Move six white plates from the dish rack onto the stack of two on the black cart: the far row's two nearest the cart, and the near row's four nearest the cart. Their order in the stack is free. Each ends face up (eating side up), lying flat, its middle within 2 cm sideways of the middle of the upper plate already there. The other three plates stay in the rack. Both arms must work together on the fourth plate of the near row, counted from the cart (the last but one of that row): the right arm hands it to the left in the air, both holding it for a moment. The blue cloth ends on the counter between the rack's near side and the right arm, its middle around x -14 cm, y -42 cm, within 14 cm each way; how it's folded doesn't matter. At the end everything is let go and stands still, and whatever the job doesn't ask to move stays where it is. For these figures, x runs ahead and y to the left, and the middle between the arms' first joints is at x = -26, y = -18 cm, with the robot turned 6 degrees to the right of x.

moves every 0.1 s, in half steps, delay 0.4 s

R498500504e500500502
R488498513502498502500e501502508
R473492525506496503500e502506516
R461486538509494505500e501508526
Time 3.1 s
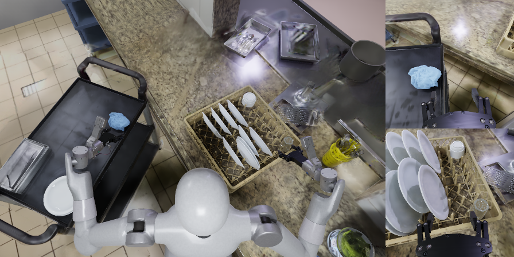C562 R614773365469557576592499538072e613778251 L400773390529557577593503463071e390768269

R446482548511492507500e502510534
R433478558511490507500e505510545
R420472563513488508500e504510551
R409464566515488508500e503508557
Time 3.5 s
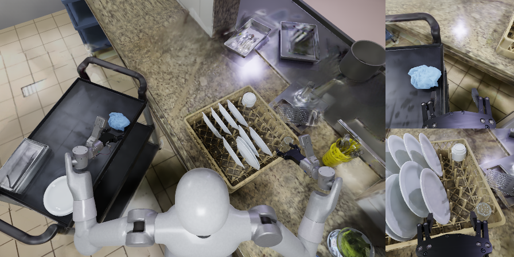C562 R609772369466554577591500540072e613778254 L400773390529557577593503463071e390768269

R400460564515488508500e504506563
R390456561513486508500e504502567
R384454557511486507500e505498573
R379454552511486507500e505494575
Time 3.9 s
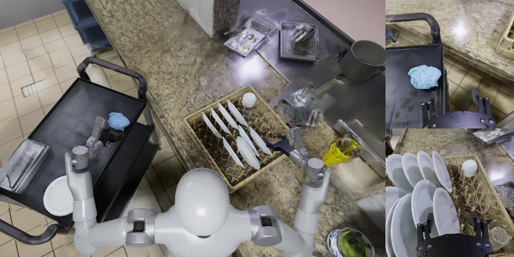C562 R594768382458545579589502547072e614780263 L400773390529557577593503463071e390768269

R376456543509486505500e505488575
R377462534506486501500e505482575
R380466526504488498500e505476575
R385474516502490496500e505470573
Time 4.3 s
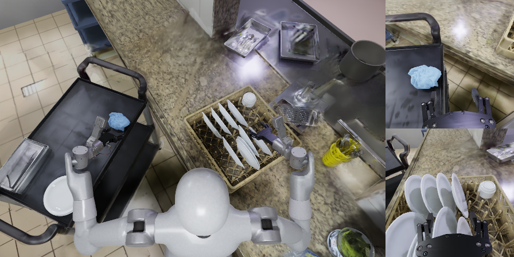C562 R570761393448536578584504554072e614780276 L400773390529557577593503463071e390768269

R394484509501490492500e504466569
R403494504499492488500e504462567
R415502500498496486500e504456563
R430512494498498484500e505454555
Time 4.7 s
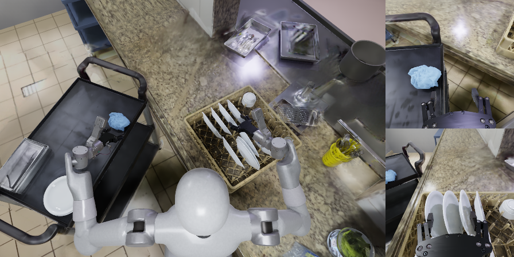C562 R546757399442535574579503561072e615776290 L400773390529557577593503463071e390768269

R447520492496498479500e506452549
R461526491497500477500e505452545
R477526493497504475500e503452539
R489530493497504477500e504454533
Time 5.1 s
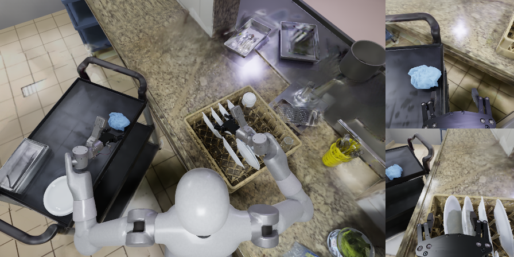C562 R528759398444543571578498563072e616768302 L400773390529557577593503463071e390768269

R499528494499504478500e505456527
R508528497499506478500e503458523
R514524498498506480500e504462521
R516518498498506482500e502468514
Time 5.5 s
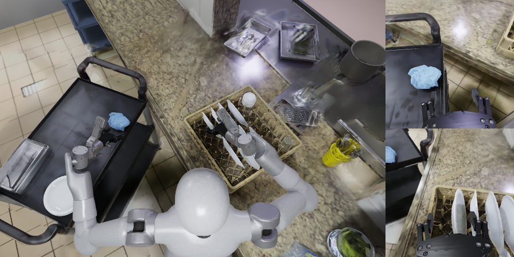C562 R523768396454556569578487562072e617759310 L400773390529557577593503463071e390768269

R516514498500506484500e503474512
R512510499501504488500e501480508
R508504501e502488502
R504498500e502496500
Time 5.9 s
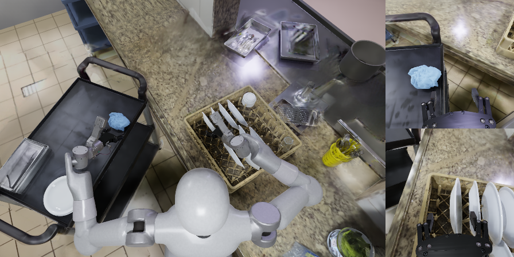C562 R525774395464562570578479559072e617753314 L400773390529557577593503463071e390768269

hold
hold
hold
hold
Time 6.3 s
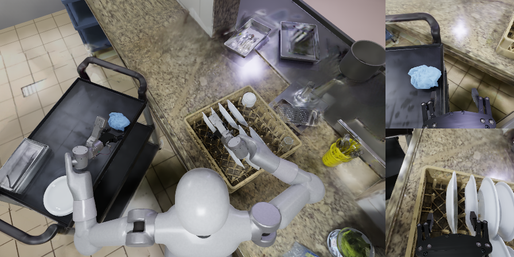C562 R527775395469564571578475557072e617750315 L400773390529557577593503463071e390768269

R501510506500500500460
R500520514498500500460
R500530516498502500469
R496528516498500500488e499488506
R495530511e501484506
R502520518
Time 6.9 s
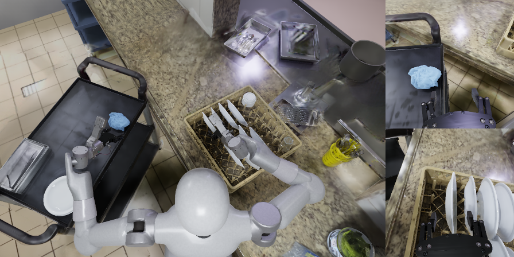C562 R527776396469564571578474557041e617750315 L400773390529557577593503463071e390768269

R500522518 Le493486493
R496524516 Le491484491
R497518508500500500471 L498502498
R498508502500500500471 L500500500
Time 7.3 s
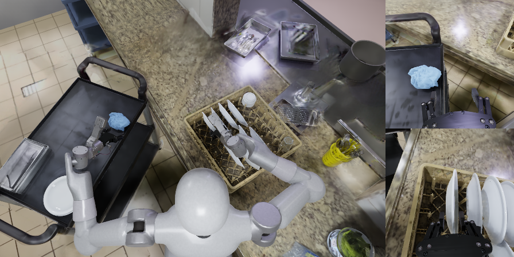C562 R526782399469564570578475557029e617749316 L400773390529557577593503463071e390767268

R500504500500500500483
R503500504500502500490
R505500505500502500491
R505500505502502498491
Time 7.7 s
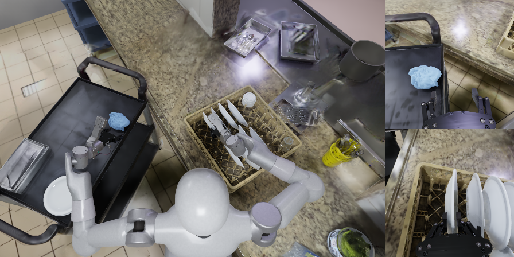C562 R525785401468564570578475558011e616750316 L399773390529557577593503463071e389766268

R502492504502500500491 L498494498505506509469
R496482503502498502491 L497486496510514515469
R491474505503498504491e503480504 L497480494515520522479
R487468505505498505491e503478504 L495480493517520526495
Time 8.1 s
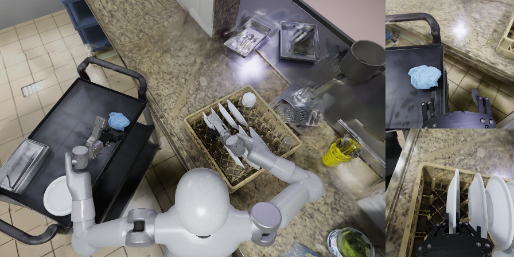C562 R525785401468564570578476558011e616750317 L400773390529557577593503463071e389765267

R487464505505496505491 L493482491517520526500
R487466505503496506492 L495478491517522526500
R487466505503496506492 L495478493515522526500
R485466504503496506492 L493478493517522526500
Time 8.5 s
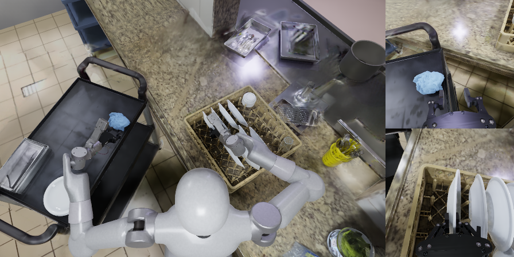C562 R524782401466563570577477559010e616748317 L399768389531552579584524452040e388762264

R486466502505496507493 L493478493517520526500
R484468502505496507493 L493480493517520526500
R484468502503496504493 L495478493517522526500
R484466502503496506494 L493478493517522526500
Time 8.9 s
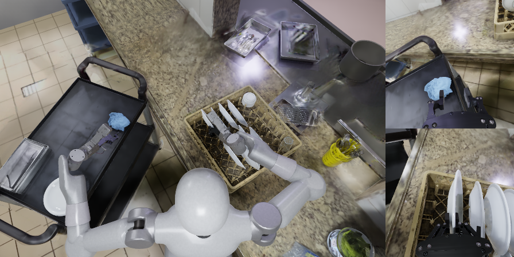C562 R522778401463562569577478561009e617746317 L398764388534549580570543444040e387760262

R482466500503494506494 L493478493517520526500
R482470500503494506494 L493478493517520526500
R484468502503496506494 L493476493517522526500
R484468500503496506494e500484504 L493476493517522526500e490476497
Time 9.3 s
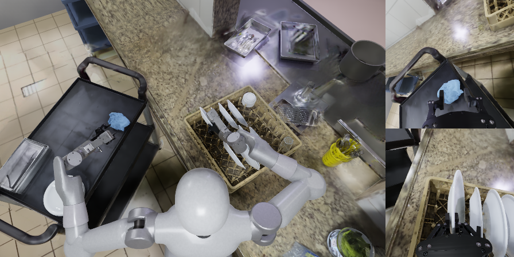C562 R520774402460559570576479562008e617746318 L398759386538545580551563441040e386759262

R480466500503494506494e499482506 L493474493519520526500e490474497
R482468500503496506495 L493478493517520524500
R484468500503496506495 L491480493517520524500
R480468498503494506495 L493476495517520526500
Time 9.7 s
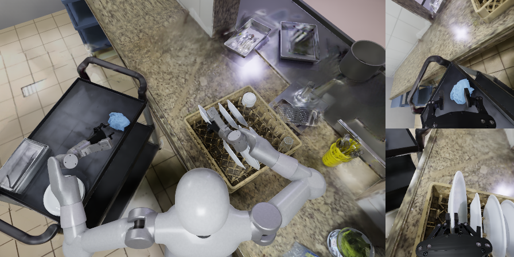C562 R518770402456557569575481563007e616744318 L397754385543543580527578444040e386757262

R480466500505494507495 L493474495517522526500
R480466502505496507495 L493474495519522526500
R480468500503496506495 L493476495519520526500
R480468498503494506495 L495474493517520526500e491470507
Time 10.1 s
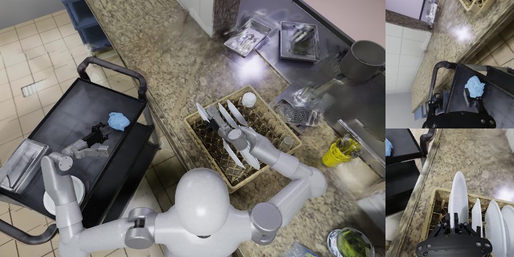C562 R516765402453555569574483565007e616743319 L396750383547541578504588452040e384753262

R486476498502496504495 L496482498510512515500e494474503
R492484499 L496496500
R492490497
R490490497
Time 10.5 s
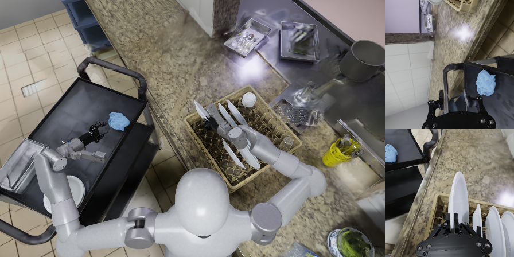C562 R513761402449552568573484567007e616742320 L395745382552540575479592466040e383750264

R490490497
R492490497
R494492497
R496496498
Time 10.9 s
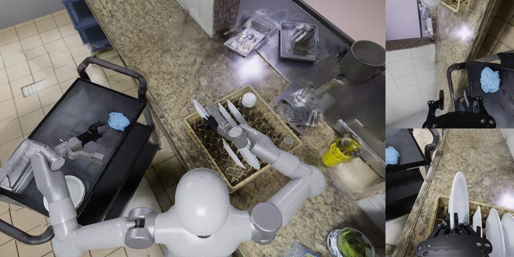C562 R513760403449552569573484566007e616742320 L395745382552540575477591467040e382748264

hold
hold
hold
R488494499504496498495e498498504
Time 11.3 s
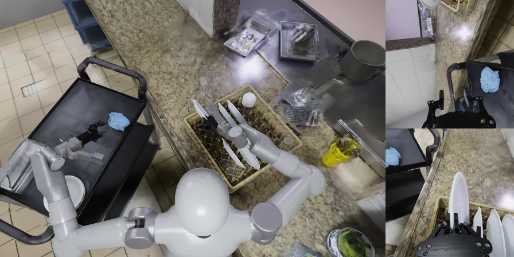C562 R512759402449552568573484567007e615742320 L395745382552541575477591467040e382748264

R459482493513488493495e486488518
R418468482526478487495e469474537
R379452465538468482495e454458551
R353444446547460475495e438442559
R342446426554452468495e426424560
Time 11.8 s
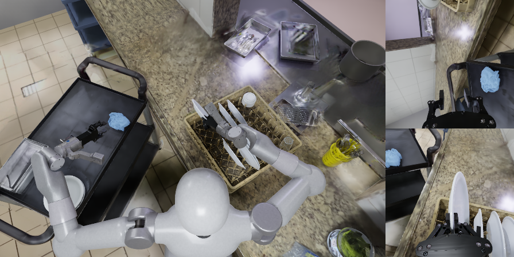C562 R509758402447550569570480568007e613740323 L395745382552541575477591467040e382748264

R342454410561448465495e417410550
R355470400565450462495e415402540
R376492396563452459495e412400526
R399510401557454461495e418406512
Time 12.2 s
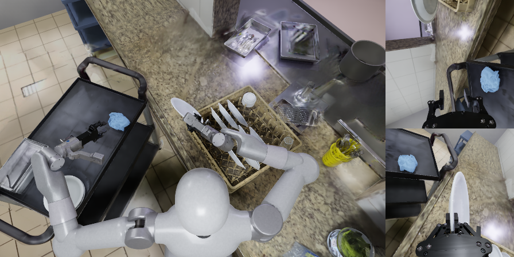C562 R482749393436538567544447572007e603730331 L395745382552541575477591467040e382748264

R427520419551462464495e429418502
R455522442540474471495e446436496
R476516469524484483495e466460494
R493506491511494493495e488484497
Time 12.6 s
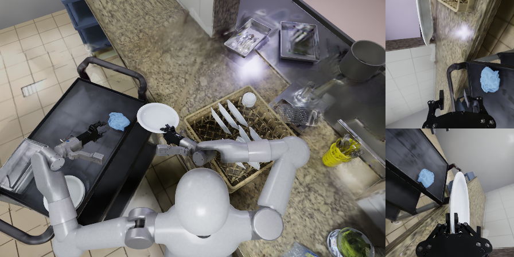C562 R455747370422530555498411545007e586711338 L395745382552541575477591467040e382748264

R502500504
R503498506
R501498506
R501498506
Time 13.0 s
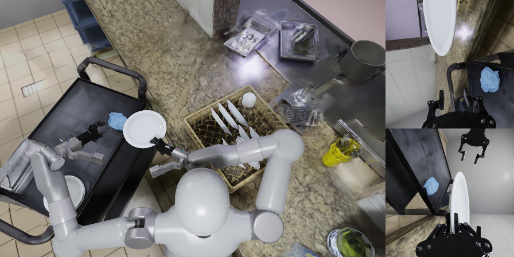C562 R450750363419530551484406531007e579703338 L395745382552541575477591467040e382748264

R501498506
R502498504
hold
hold
hold
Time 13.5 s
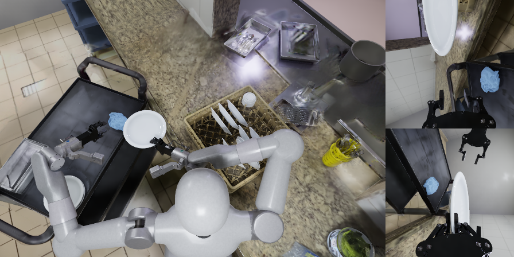C562 R450750364420530551484406531007e579703337 L395745382552541575477591467040e382748264

L517502490500504498500e503506494
L559504463503516494500e509522477
L601504428507528493500e518536454
L614504403507530493500e524538436
L600504403504524497500e526530435
L565504431502516500500e520518454
L528502469502506500500e509506479
